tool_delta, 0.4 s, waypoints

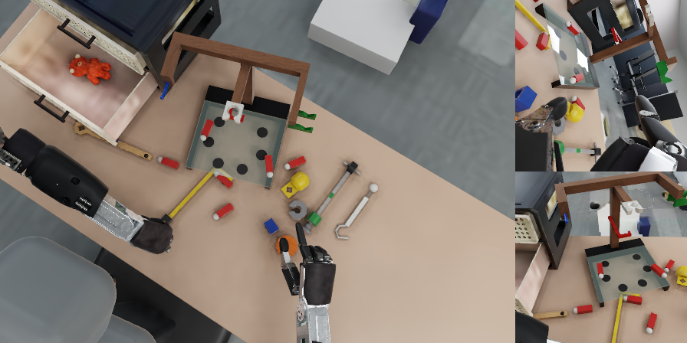R 81 952 90, -27 20 94, 34 -89 29, 69, tips 22 -3 163, 10 80 151, -2 34 79, -16 33 80, -26 24 71. L -221 1084 103, 6 98 18, 75 8 -66, 19, tips -23 27 160, -10 55 147, 2 34 81, 17 32 80, 27 23 72. Camera 1097, 1 97 23, 100 -1 0

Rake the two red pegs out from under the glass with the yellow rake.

R500501500500500500504t500501500i500499500 L443488491500499497481t500500500i500500500
